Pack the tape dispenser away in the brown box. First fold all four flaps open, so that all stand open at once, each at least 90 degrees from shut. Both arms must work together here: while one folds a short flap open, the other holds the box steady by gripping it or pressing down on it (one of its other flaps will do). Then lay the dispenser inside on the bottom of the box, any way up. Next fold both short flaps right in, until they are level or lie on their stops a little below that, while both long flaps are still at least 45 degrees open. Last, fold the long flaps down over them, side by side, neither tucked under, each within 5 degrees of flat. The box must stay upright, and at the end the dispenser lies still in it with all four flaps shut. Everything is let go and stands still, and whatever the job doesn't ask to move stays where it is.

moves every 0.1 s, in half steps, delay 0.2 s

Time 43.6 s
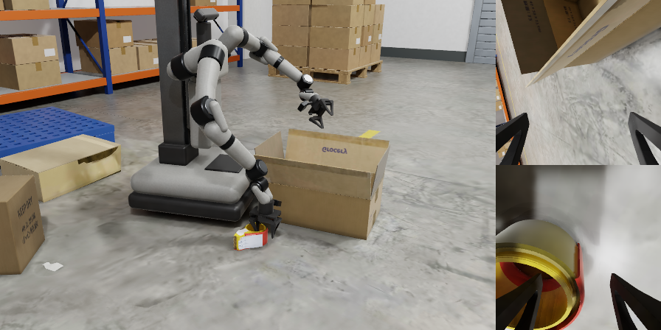C520 R518710628499600502590502457048e466589626 L595634759534560428465580549089e515555811

R498502501500500500474
R498502501500500500485
R500502500500500500485
R500502500500500500485
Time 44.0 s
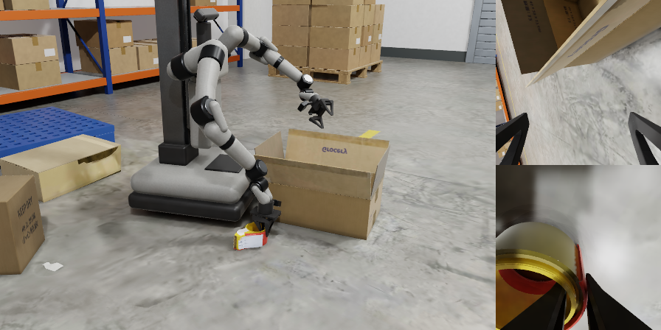C520 R518710628499600502590502457017e465589626 L595634759534560428465580549089e515555811

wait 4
R500484500
R500466500
R501428498
R499402488
R506380471501498510490
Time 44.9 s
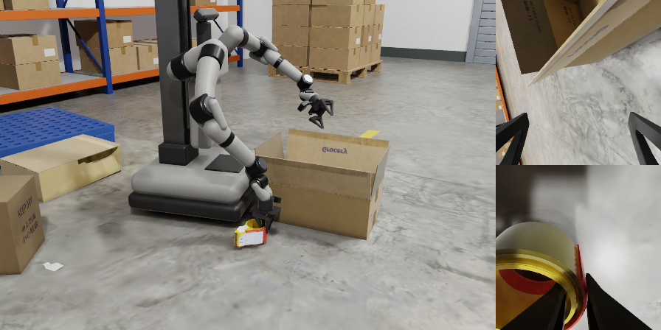C520 R518704630500600503591502458017e464583624 L595634759534560428465580549089e515555811

R508374456504494522490
R520364453503486526490
R527362463505480526490
R535364484506474521490
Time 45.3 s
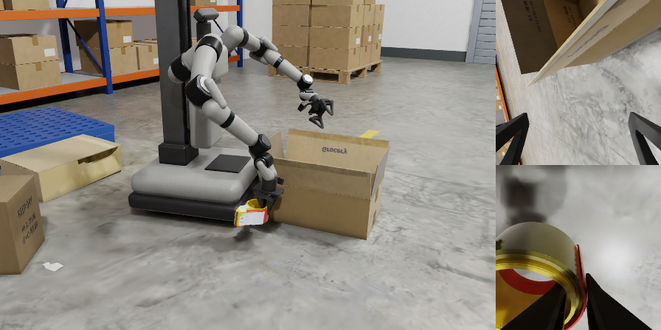C520 R519679624487599505591514462017e463567620 L595634759534560428465580549089e515555811

R540364493506470519490
R546368514504462513490
R555374530503458510490
R566386556501452504490
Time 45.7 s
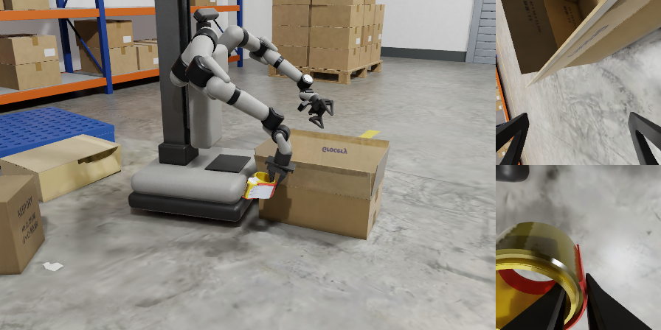C520 R526653623471596506594529483017e465553620 L595634759534560428465580549089e515555811

R574398574499448498490
R572420598500446494490
R572434604499448490490
R569458613499450488490
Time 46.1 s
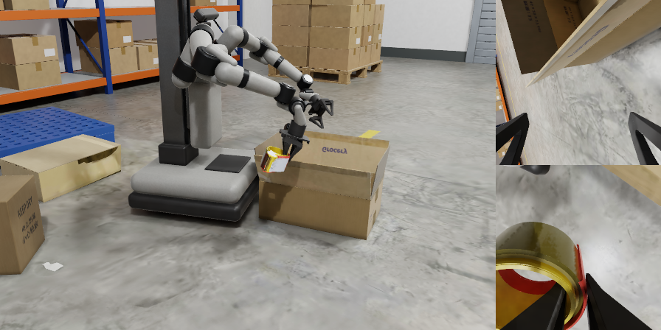C520 R539633637471596496594529516017e471548622 L595634759534560428465580549089e515555811

R569474622499452488490
R562498628500456487490
R561512630500460485490e574510547
R552536627500470487490e574518553
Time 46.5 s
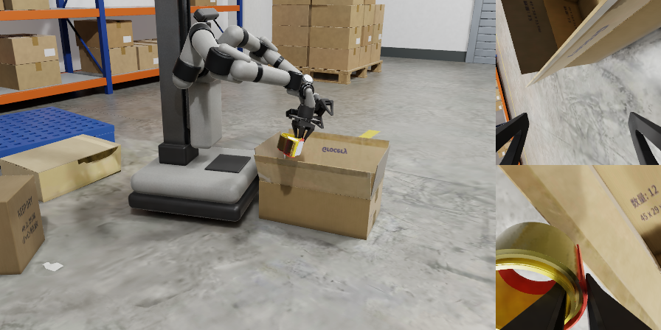C520 R553628660483598488586521547017e482549628 L595634759534560428465580549089e515555811

R544554623500476487490
R536574615505488490490
R523594606507496496490
R509614589510510499490
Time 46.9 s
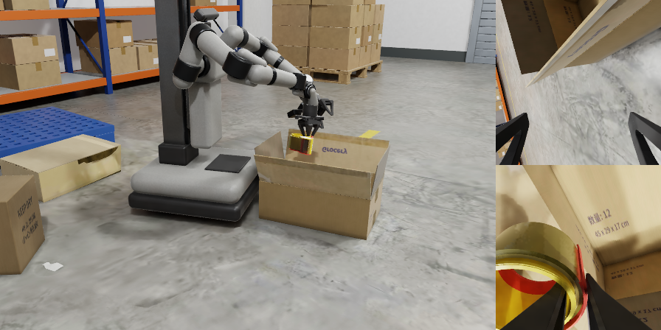C520 R563637685494599488578512561017e495557638 L595634759534560428465580549089e515555811

R501620581515518502490
R488630560519528507490
R479636544520536511490
R473634529517538510490
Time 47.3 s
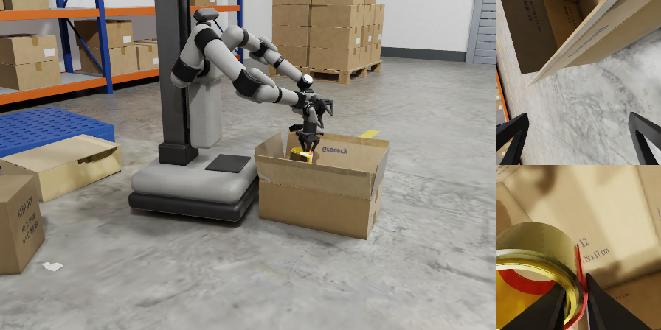C520 R564661699492600498585507552017e501574647 L595634759534560428465580549089e515555811

R473626520517536508490
R472616517506518498490
R472608510495506489490
R477588513493500490490
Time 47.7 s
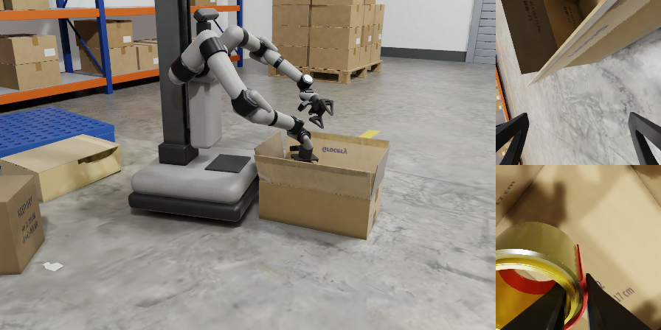C520 R558687702490599510594507532017e499590653 L595634759534560428465580549089e515555811

R481572514496500493490
R492556509496500493490
R494550508496500495490
R496536507497500497490
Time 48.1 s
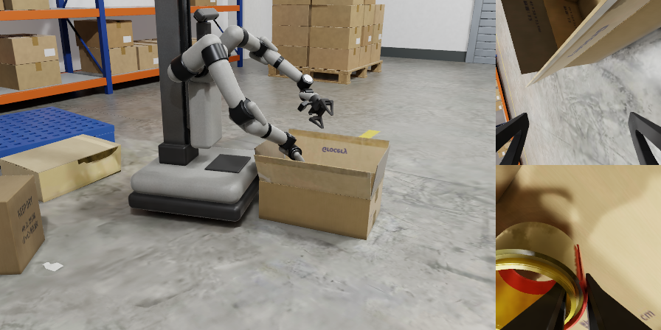C520 R555703703497600505595502531016e496598659 L595634759534560428465580549089e515555811

R497524511
R504508507
R508500506
R509498504
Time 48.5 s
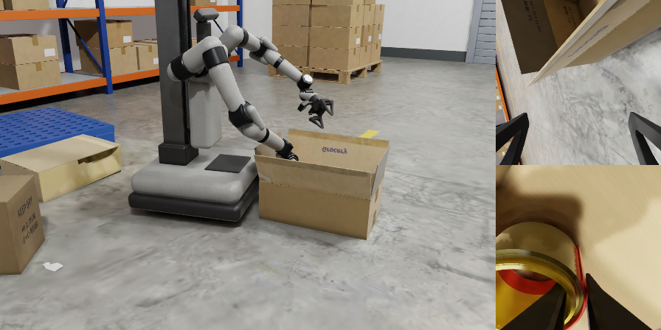C520 R553709703497600503595502532016e496601663 L595634759534560428465580549089e515555811

R507498504
R507498504
R507498502
R507498502
R507498502
R507498502501500496540
R507496502501500496540
R504492501499500498540
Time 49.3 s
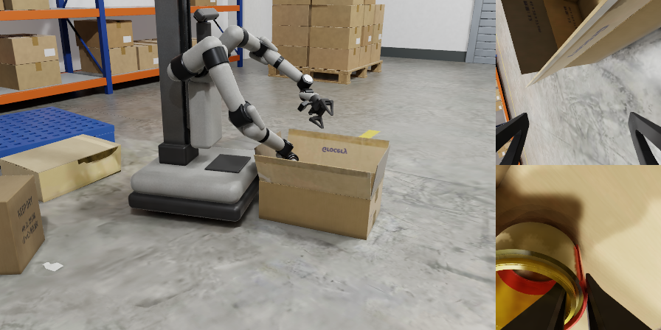C520 R553708704498600503595501532023e496601663 L595634759534560428465580549089e515555811

R499492496498500501540
R497486490499500502533
R495482489499500502519
R491450490497502505505
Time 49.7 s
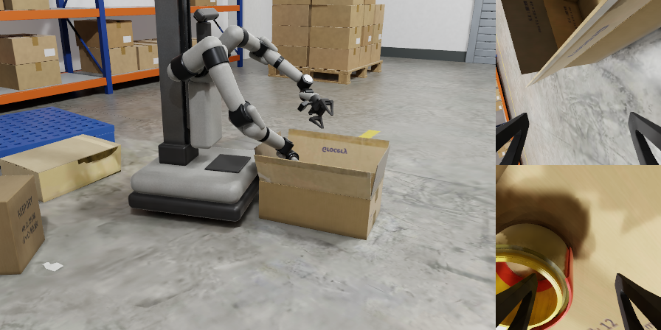C520 R556705705501600505594498533085e496600661 L595634759534560428465580549089e515555811

R488420493497504505500
R494396514506524513500
R493392531511544524500
R486388546517546528500
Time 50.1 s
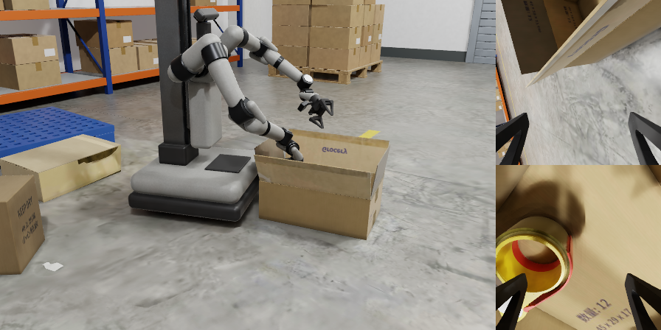C520 R555690707497600506597501526089e496595656 L595634759534560428465580549089e515555811

R484382553522538527500
R475382549529532527500
R469386543531528528500
R454392541534522532500
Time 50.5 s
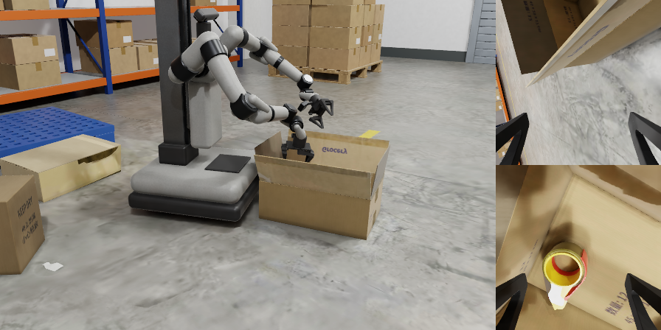C520 R553665719484595526599517499089e498591652 L595634759534560428465580549089e515555811

R444394543539520532500
R440420536538514529500
R439448526533508528500
R444506516518504520500
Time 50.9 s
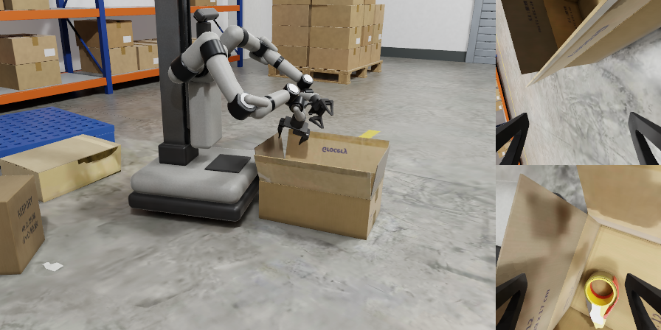C520 R545642728474581552594535493089e495591647 L595634759534560428465580549089e515555811

R455548511505502509500
R456566515
R459566516
R496542495498500501500
